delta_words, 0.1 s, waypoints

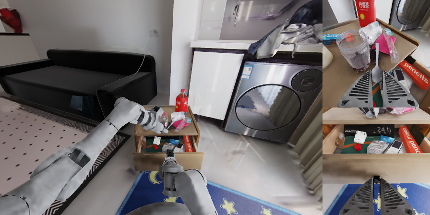R 40 659 474, 0 75 67, 100 0 -1, 16. L 22 551 659, 42 74 52, 78 0 -63, 28. Base. Camera 879, 0 50 87, 100 0 0

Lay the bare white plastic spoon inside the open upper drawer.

R right 0 tipaway 0 close 10 L left 7 up 30 near 7 tipaway 0 close 28 B499500500
